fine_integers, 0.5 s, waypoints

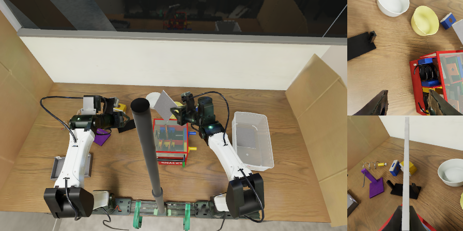R 377 -30 291, 52 78 -34, 67 -62 -40, 4. L 334 190 263, 54 -44 -72, -12 -89 45, 38. Camera -112 -36 1008, 54 0 -84, 3 -100 2
37732,-3019,29062,-20202,-5654,-11097,441,33365,19023,26301,25411,198,7865,3810

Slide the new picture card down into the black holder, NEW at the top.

42194,-889,29671,-21020,4284,-4827,0,38965,13793,30780,22129,11421,4492,4488
